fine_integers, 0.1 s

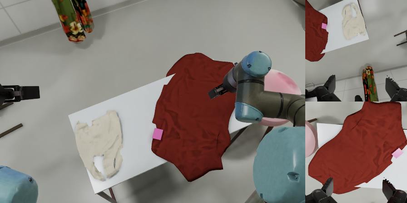R 540 -250 398, 23 6 -97, -39 92 -4, 87. L 377 351 772, 47 -2 -88, 1 100 -2, 88. Camera 74 52 1335, 42 -3 -91, -6 -100 0
54044,-25018,39759,-5855,28407,105,8719,37748,35082,77160,60,26547,-321,8756

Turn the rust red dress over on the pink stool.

50726,-18524,28789,-7575,28656,-240,8719,37748,35082,77161,60,26547,-321,8756
